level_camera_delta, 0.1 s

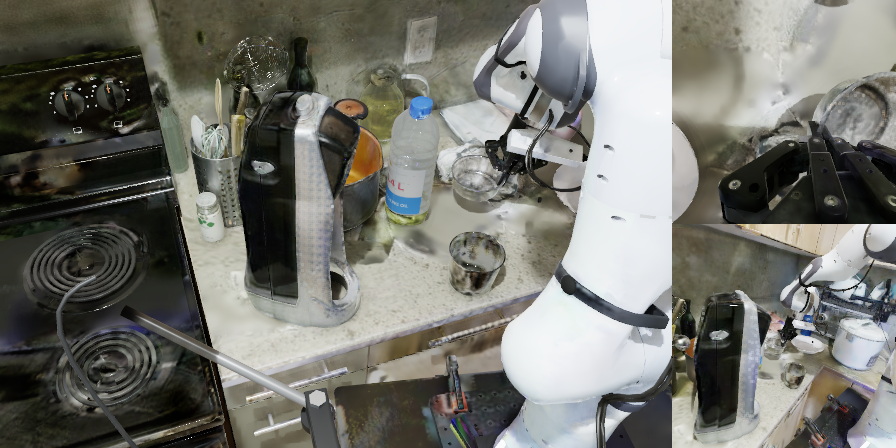R 348 799 956, -17 98 8, -98 -18 11, 3. Camera 888, 1 70 72, 100 -1 0

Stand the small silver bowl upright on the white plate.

R499491497499501501497
